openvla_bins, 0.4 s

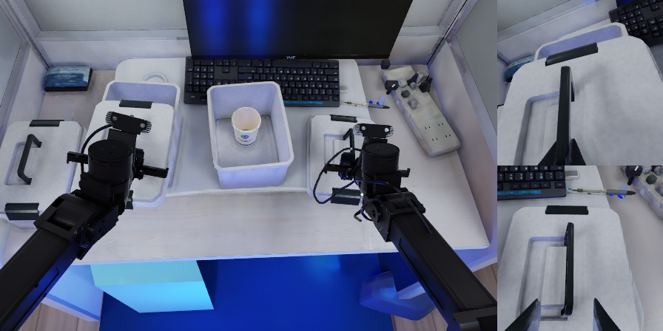R 249 -19 870, 6 -41 91, 100 8 -3, 35. L -241 -40 754, -11 -53 84, 95 19 25, 7. Camera 863, 3 -48 -88

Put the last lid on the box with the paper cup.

132 111 160 128 128 128 105 131 88 151 136 122 131 0
